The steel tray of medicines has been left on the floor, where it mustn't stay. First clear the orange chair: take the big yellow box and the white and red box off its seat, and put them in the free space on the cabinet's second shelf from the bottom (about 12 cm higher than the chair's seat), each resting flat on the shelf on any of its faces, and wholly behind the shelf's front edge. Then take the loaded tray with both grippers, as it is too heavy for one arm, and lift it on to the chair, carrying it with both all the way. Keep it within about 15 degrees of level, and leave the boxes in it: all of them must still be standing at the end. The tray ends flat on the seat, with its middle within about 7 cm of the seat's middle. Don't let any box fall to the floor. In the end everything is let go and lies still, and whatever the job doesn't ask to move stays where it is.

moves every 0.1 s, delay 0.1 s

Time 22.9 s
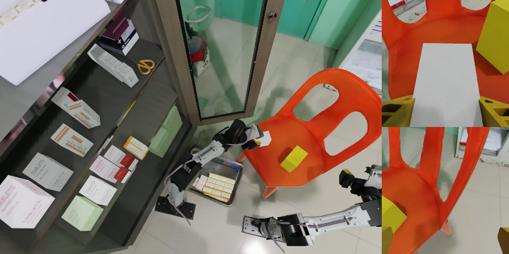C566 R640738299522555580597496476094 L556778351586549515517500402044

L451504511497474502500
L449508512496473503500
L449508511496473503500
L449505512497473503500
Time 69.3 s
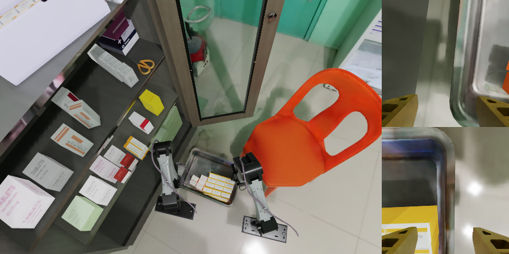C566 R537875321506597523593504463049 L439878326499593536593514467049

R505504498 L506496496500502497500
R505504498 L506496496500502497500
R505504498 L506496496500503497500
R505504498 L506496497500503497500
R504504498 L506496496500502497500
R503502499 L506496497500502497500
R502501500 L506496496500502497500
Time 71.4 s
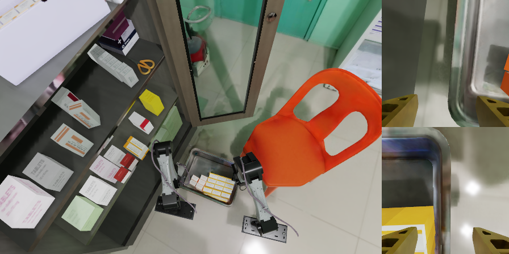C566 R539876321507597522593502463049 L440878326500593537593514466049

R502516509 L503513496
R503521512 L503520496
R503522512 L503521497
R502522511 L503520498
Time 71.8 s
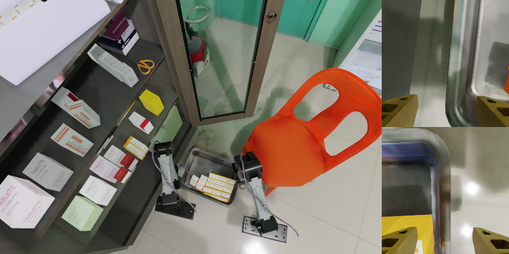C566 R540882323508597522593501463049 L440883326500593536593513466049

R502523508 L503520499
R501522506 L503519499
R500520505 L503516499
R498516506 L503512499
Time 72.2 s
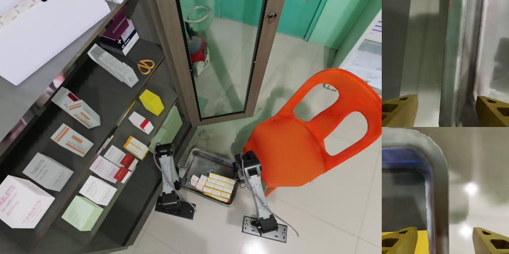C566 R541890325508597521593500463049 L440892326500593536593513466049

R497509505 L503506499
R497507505 L503504499
R498506504 L503504499
R498508504 L503505499
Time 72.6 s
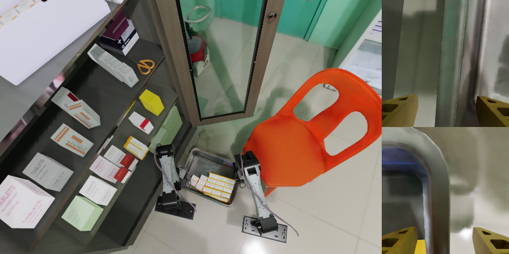C566 R541894326508597521593500463049 L440895326500593536593513466049

R498508503 L503505499
R498508503 L503505499
R498507504 L503505499
R497505503 L503502498
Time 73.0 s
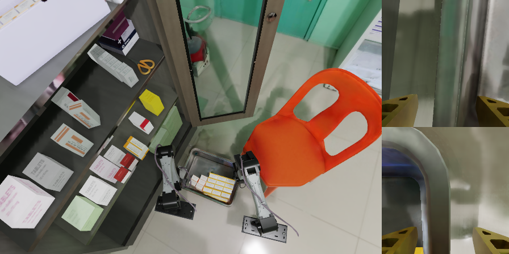C566 R541897327509597521593500463049 L439898326500593536593513466049

R497502503 L503500498
R497500503 L503498497
R497500503 L504498497
R497499503 L504498497
R497500503 L504498498
R497500502 L504498498
R497500502 L504498498
R497500502 L504497498
R497500502 L504497497
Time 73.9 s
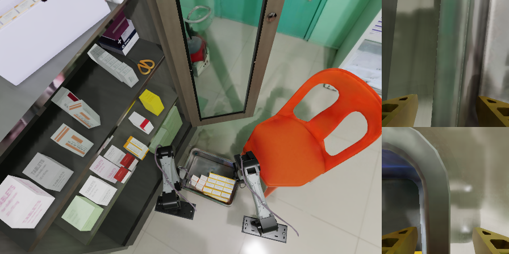C566 R542898327509597521593500463048 L439899326500593537593513466049

R497500502 L503498497
R497500501 L503498497
R497500500 L502498497
R497500500 L502498497
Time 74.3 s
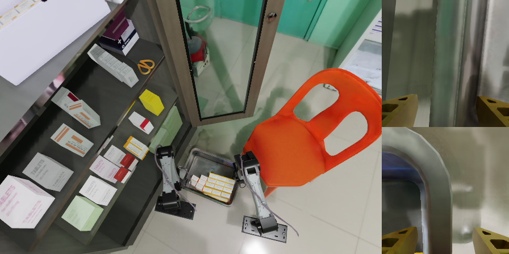C566 R541898327508597522593501463048 L440899326501593537593513465049

R498500500 L502498497
L502497497
L502497497
L502498497
L502498498
L502498498
L502497498
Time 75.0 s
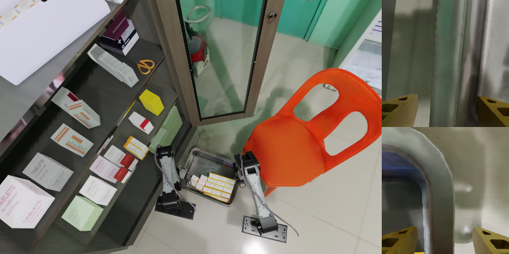C566 R541898327507597522593501463048 L440899326501593537593513465049

L502498497
L502498498
L502498498
L502497497
R500500500500500500460 L502497497500501499460
R500500500500500500460 L503498497500501499460
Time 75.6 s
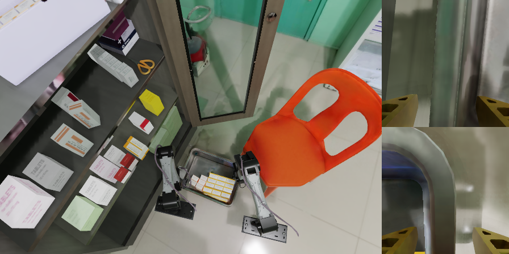C566 R541898327507597522593502463037 L440899326501593537593513465038

R500500500500500500474 L502498497500501499474
R500500498499500500491 L499498498500498500485
R500500498499499499493 L498498499500497500485
R500500498500499499493 L498498499500497500485
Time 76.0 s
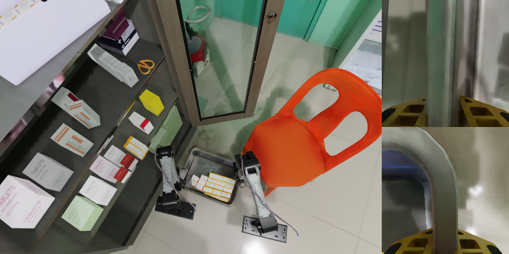C566 R541898328506597523593503462009 L441899326504593537592511462016

R500500498500499499493 L498498499500497500490
R501495498 L498493498500497500490
R501490498 L498488499500497500490
R501481495499501498493 L498479501500498500490
R501472492499503498493 L498470504500500501490
R500461491501507498493 L497460514501504502490
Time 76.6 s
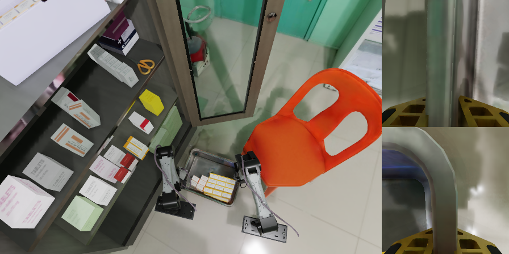C566 R541898326504598522593504463008 L441898323505594534592509462015

R499452493503510497493 L496454527504507502490
R497457507505508497493 L495462534507506502490
R496467515507505496493 L493472534510503503490
R496476517506503496493 L493480527509500503490
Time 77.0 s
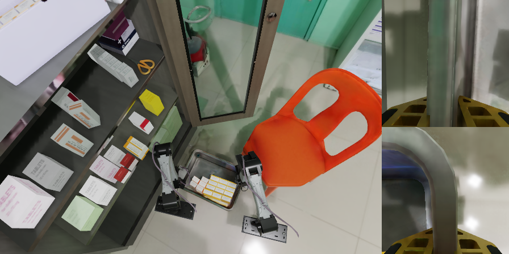C566 R542891320505598518590503457008 L442890323509595529590505456014

R496480512504503497493 L493483521507500504490
R496481511504503497493 L493484520507500504490
R496481510504503497493 L493484520507500504490
R496481510504503497493 L493484520507500504490
R496481510504503497493 L493484520507500504490
R495473502504506497493 L493477524507503503490
R493466493504510497493 L493469528507507503490
R491458488505513497493 L493461533508510503490
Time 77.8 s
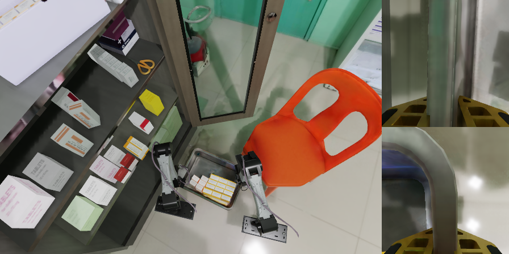C566 R542889319506598518589503455008 L442889325510595529589505454014

R490454487505515497493 L494456537509512503490
R489453486506516496493 L496454539509513503490
R488452485506516497493 L498452539510514503490
R488452483506516497493 L499451537510513503490
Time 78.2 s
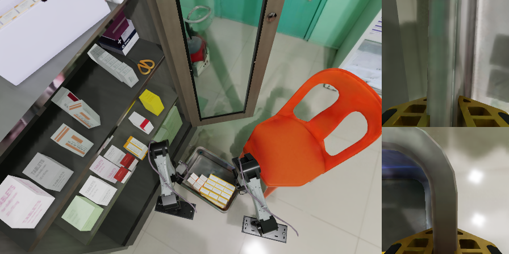C566 R540880311509598516582502443008 L442880330514595527582504443014

R489452481505516497493 L502451535509513502490
R489452481505517497493 L504450535509513503490
R490452482505516497493 L506449536510513502490
R492452485506516497493 L509447538511512502490
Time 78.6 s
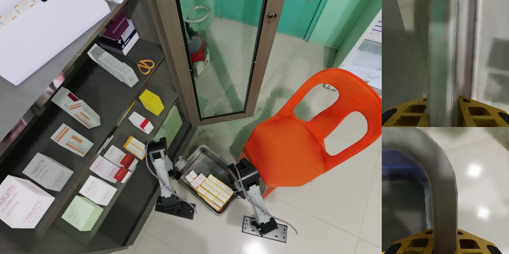C566 R537868301512598513574500432008 L442870334518596523573502432014

R492452486507516498493 L511445538511512502490
R494451489507516498493 L514444535511512502490
R495451491507515498492 L515444535511511502490
R498451497508514498492 L517444536512510502490
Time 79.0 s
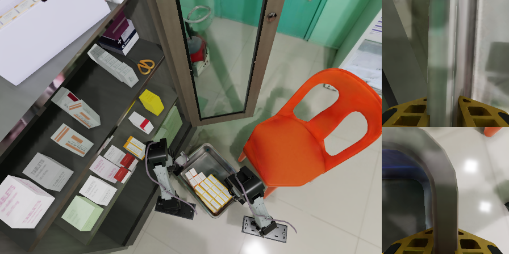C566 R535855293516598509565497424009 L445857337522596520564502423014

R499452501509513499492 L518443537512509502490
R502452504509511499492 L518442536512507502490
R503452505509510500492 L519441534512506502490
R504452506509509500492 L518440532512505502490
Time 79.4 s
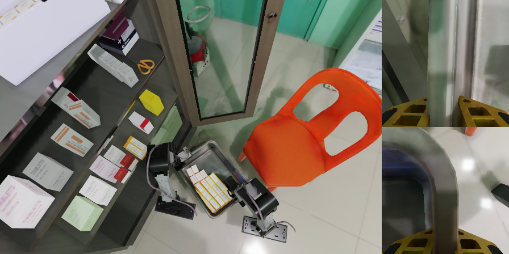C566 R536841289519598508558495418009 L450845341525595518557501418014

R504453507509509500492 L518440532512505502490
R504452509509508500492 L517439532512504502490
R504451512509507500492 L516438532512503502490
R504450515509506500492 L515436533513503502490
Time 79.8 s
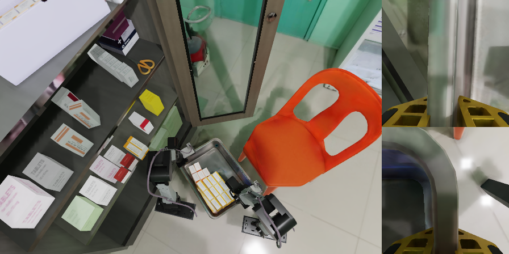C566 R539828286520598506553495415009 L456833342527595515552499415013

R504449517510506501492 L515433535515502502490
R505447517510505500492 L515432534515502502490
R506446517510505500492 L515431533515501502490
R507446518510504501492 L514430532515501502490
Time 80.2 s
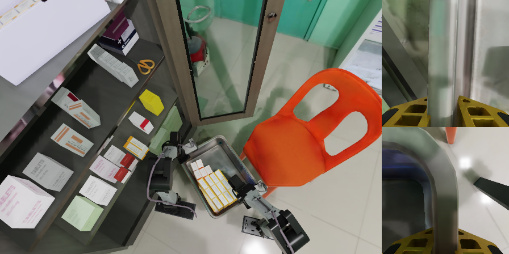C566 R541815285520598505550494413009 L461820344527595513549498413013

R508445519510503501492 L514429531515500502490
R512445520510503501492 L517429530516500502490
R514446520510502500492 L519429530516499502490
R519448520510502500492 L524431530516499502490
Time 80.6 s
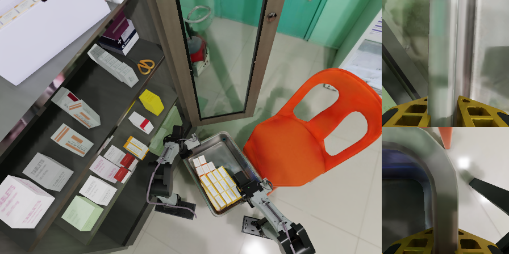C566 R545803286520598505548494412009 L466808346528595511547497412012

R523450521510502501492 L527432530516499502490
R529454522510501500492 L531436530517498502490
R532457522510501500492 L534440530516498502490
R536462521509501500492 L538447529515498502490
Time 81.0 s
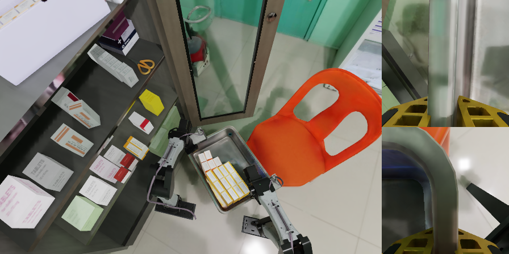C566 R553792289520598506547495412009 L475796350528595512546498411012

R538466520508501500492 L540454529514498502490
R540471519507501500492 L542462528513498502490
R539474519507501500492 L541464527513498502490
R540477520507500500492 L540466528514497503490
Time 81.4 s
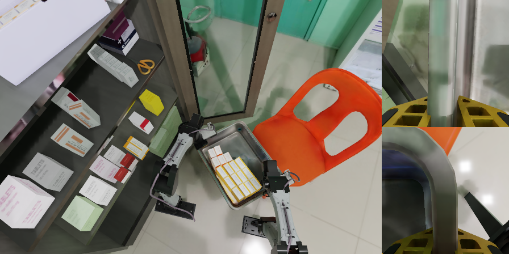C566 R567787292520598506546496411009 L488791354528595512546498411012

R540478522507499500492 L540465529515497502490
R541478521507499499492 L541465529515497502490
R541479521507499499492 L541466529515497502490
R542480520507500498493 L542466529516497502490
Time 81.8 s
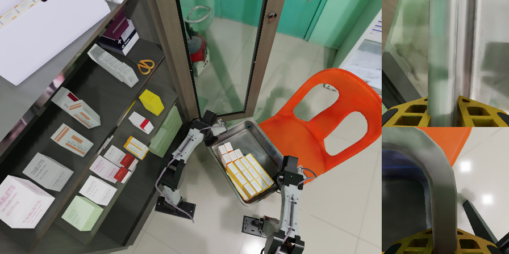C566 R580786296518598507547498412008 L501791357527596511547497412012

R543480519507500497493 L543467528516497502490
R544481518506500497493 L543468527516497502490
R544481518506500496493 L544468527516497502490
R545482518506499495494 L544469526517497501490
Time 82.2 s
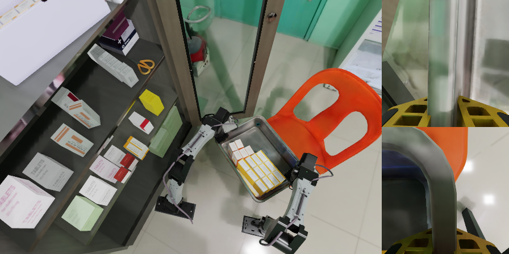C566 R593787300515599507547499412008 L514792361526596510547497412013

R545482518506499495494 L544469526517497501490
R545483517506499495494 L543472525517497501490
R545485517506499494494 L543474525517497501490
R543489516505499494494 L541478525517497501490
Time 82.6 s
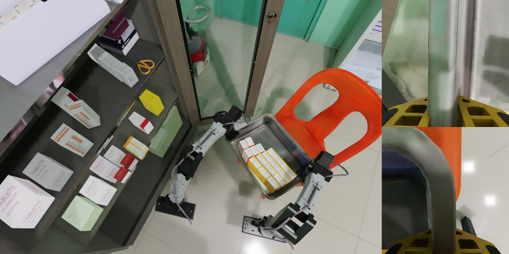C566 R607790304513599509547501412007 L528794364526596510547497412013

R542492515504499493494 L539481524517497501490
R536495514504499493494 L533485522517497501490
R531496512504499492495 L528486521517497501490
R523488510504499492494 L519479519517497501490
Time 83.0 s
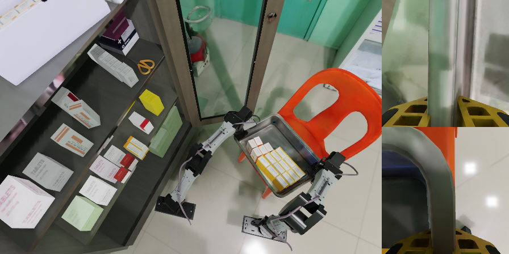C566 R618797307512599510547503412007 L539800367525596511548498412012

R518489507502500492494 L515485517516497501490
R516491505501500492494 L513488514514498501490
R515493503500500493494 L512491513514498502490
R511495500499501494494 L509493511513498503490
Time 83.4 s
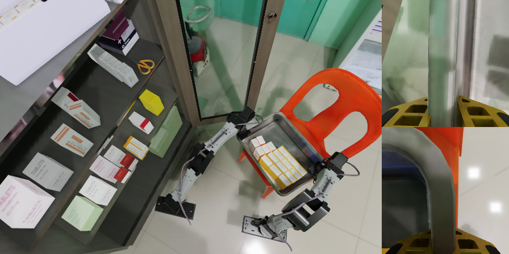C566 R623800310514598515548506413007 L543802369527595515549500413012

R509495498498501494494 L507493509512498504490
R507496496498501494494 L505495508511499504490
R505497494497502494494 L504496507511499504490
R503498492496502495494 L503498506510499505490
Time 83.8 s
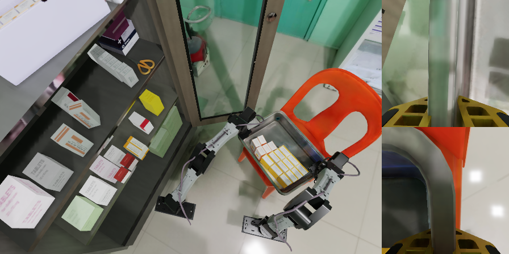C566 R625802312515597517549508413007 L544804370528595517549501413012

R502500491496502496494 L502500505510499505490
R502502492495502495494 L502503505510499505490
R502501492495502495494 L501503505509499505490
R502501491495502495494 L501503505509498505490
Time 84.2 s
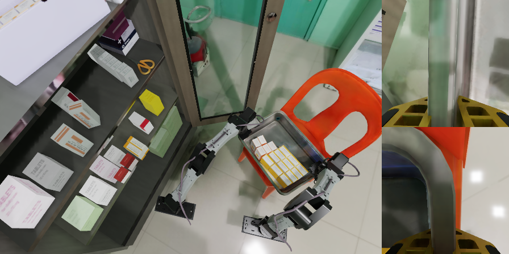C566 R625803311514597518549508413007 L544804370528594517549502413012

R502501491495502495494 L502503505509498505490
R502501491495502495494 L501503505509499505490
R502501491495502495494 L501503505509499505490
R502501491495502495494 L501503505509498505490
R502501491495502495494 L501503505509498505490
R502501491495502495494 L501503505509499505490
R502501491495502495494 L501502505509499505490
R502500491495502495494 L501500505509498505490
R502500491495502495540 L501500505509498505540
R502500491495502495540 L502501505509499505540
R500500492496501496534 L499501501506499505531
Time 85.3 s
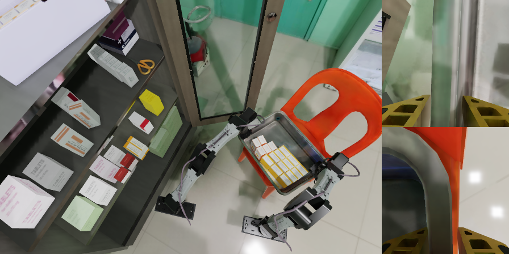C566 R626803311516597516549506413033 L546804371527594522549506413037

R497500495497501498512 L497502499502499503506
R497499497499500499506 L497502499
R497498499 L498502498
R497498500 L498503498
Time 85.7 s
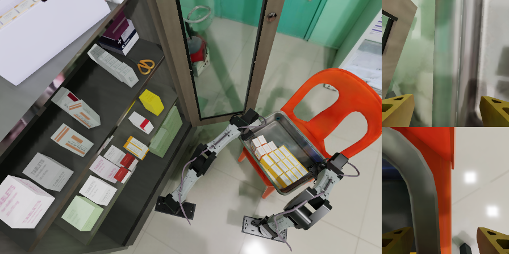C566 R626804309518597513548503412056 L546803372525593526549510414056

R497498500 L498503497
R494483498 L495489493
R491469495 L491475489
R490454496 L489461485
R496440502504500494500 L489445485
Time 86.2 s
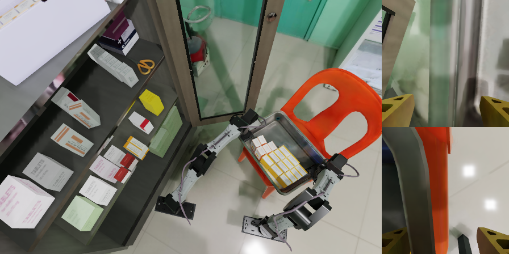C566 R622802306513599509548501412056 L544804370522595523549510413056

R499436504505500493500 L491434486504500497500
R497439503505501494500 L493432487505500496500
R499457504504501495500 L498447493505500496500
R501472505504501495500 L503461497505500495500
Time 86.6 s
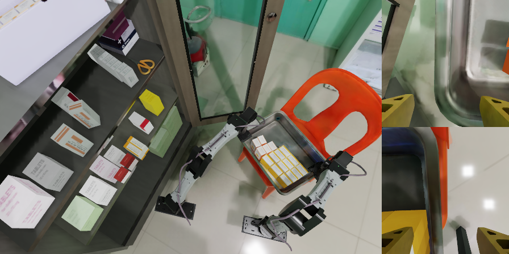C566 R621787305515598510549501413056 L539791366520595522549509413056

R501482504503501496500 L503473498505500496500
R500485503503501497500 L502478497504500497500
R500485504503501497500 L502478497504500497500
R500485504503501497500 L502478497504500497500
R500485504503501497500 L502478497503500497500
R500485504503501497500 L502478497503500497500
R500485504503501497500 L502478497504500497500
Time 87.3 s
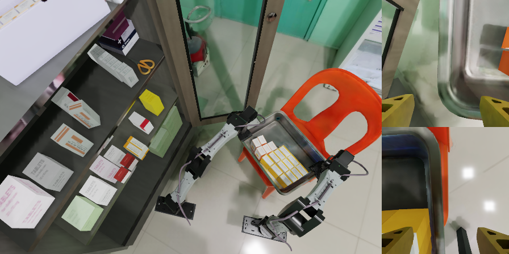C566 R621785305516598511548502412056 L540789366521595523549510413056

R500486503503500497500 L503477497504500497500
R500490502502500497500 L502478497503500497500
R500495501 L502478497503500497500
L502477497503500496500
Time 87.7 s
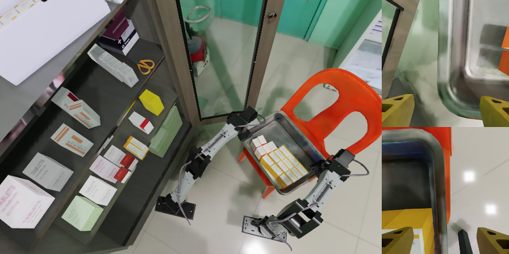C566 R621782306519597513548502412056 L540789366521595523549510413056

L503477498504500496500
L503477497504500496500
L502477498503499496500
L502478497503500497500
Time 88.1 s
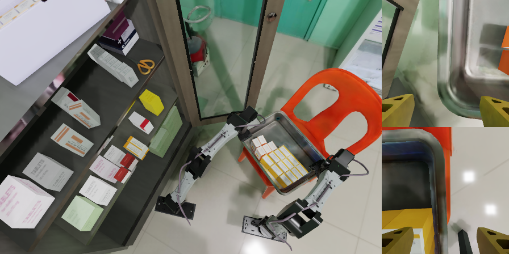C566 R621782306519597513548502412056 L539789366521595523549510413056

L503477498504500496500
L503477498504500496500
L502478497503500497500
L502477497504500497500
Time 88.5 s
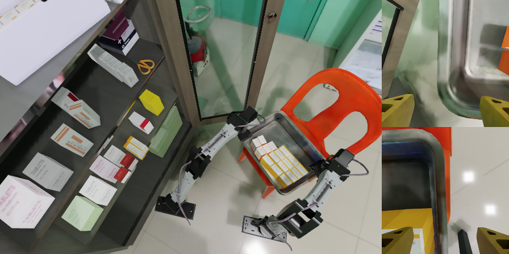C566 R621782306519597513548502412056 L539789366521595523549510413056

L503477498504500496500
L502477498504500496500
L503478497503500496500
L502478497503500497500
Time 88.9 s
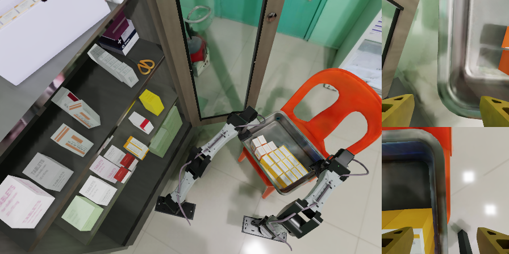C566 R621781306519597513548502412056 L539789366521595523549510413056

L502477497504500496500
L503477498504500496500
L502478497503500497500
L502478497503500497500
L502478497503500497500
L503478498504500496500
L503478498504500496500
L502478497503500497500
L502478497503500497500
L503478498504500496500
done
